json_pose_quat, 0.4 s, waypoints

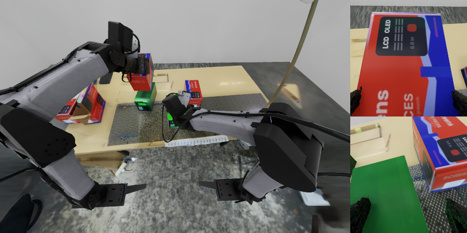R 416 -61 105, 84 -9 -53, -19 -97 -12, 93. L 543 148 257, 77 -6 -63, -6 -100 3, 86. Camera 47 -14 566, 53 -3 -85, -4 -100 1
{"right": {"position": [0.416, -0.061, 0.105], "rotation": [0.008, -0.869, 0.113, -0.482], "gripper": 0.093}, "left": {"position": [0.543, 0.148, 0.257], "rotation": [0.025, 0.903, -0.022, 0.428], "gripper": 0.086}}

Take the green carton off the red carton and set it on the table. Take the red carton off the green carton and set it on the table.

{"right": {"position": [0.404, -0.027, 0.099], "rotation": [0.067, -0.885, 0.071, -0.456], "gripper": 0.094}, "left": {"gripper": 0.070}}
